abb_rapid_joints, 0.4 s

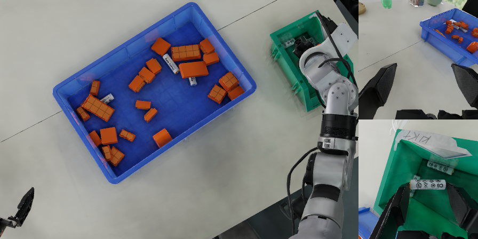R joints -45 -48 -20 44 84 45 -51, 362 -405 57, 50 -33 -80, -84 -41 -36, 50. L joints -31 55 9 34 -25 24 -72, 353 270 111, 65 -64 -41, -63 -75 18, 82. Camera 150 7 1017, 19 -9 -98, -43 -90 0
T_ROB_R: MoveAbsJ [-44.9,-48.2,-20.5,44.1,83.7,44.7,-50.8], vmax, fine, tool0;
T_ROB_R: g_MoveTo 49.5;
T_ROB_L: MoveAbsJ [-30.6,55.3,9.5,34.2,-24.9,24.2,-71.7], vmax, fine, tool0;
T_ROB_L: g_MoveTo 81.8;

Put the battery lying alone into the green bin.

T_ROB_R: MoveAbsJ [-43.7,-48.0,-19.1,47.7,80.8,41.9,-45.8], vmax, fine, tool0;
T_ROB_R: g_MoveTo 6.9;
